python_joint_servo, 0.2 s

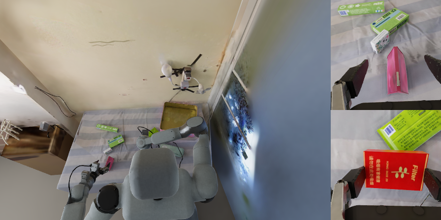R joints 16 82 -79 96 143 12 74, 437 84 31, 37 -2 -93, -4 -100 0, 80. L joints 135 -54 -71 -125 -40 13 21, 277 390 101, 74 -20 -65, -26 -97 -1, 82. Camera -108 -35 1357, 53 -3 -85, -8 -100 -1
right.servo_j([0.276, 1.424, -1.383, 1.678, 2.496, 0.212, 1.285])
right.gripper.move(0.080)
left.servo_j([2.355, -0.948, -1.235, -2.183, -0.707, 0.229, 0.367])
left.gripper.move(0.082)

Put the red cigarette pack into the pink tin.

right.servo_j([0.327, 1.403, -1.343, 1.728, 2.531, 0.199, 1.324])
right.gripper.move(0.039)
